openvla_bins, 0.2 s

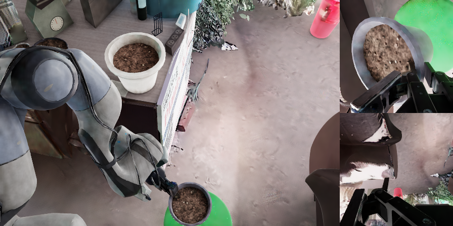R 508 192 509, 19 8 98, -92 -34 21, 88. L 15 295 1007, 54 68 50, -64 -5 76, 19. Camera 1111, 0 -54 -84

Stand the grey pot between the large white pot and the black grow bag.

128 128 128 128 128 128 254 113 107 101 127 121 117 18
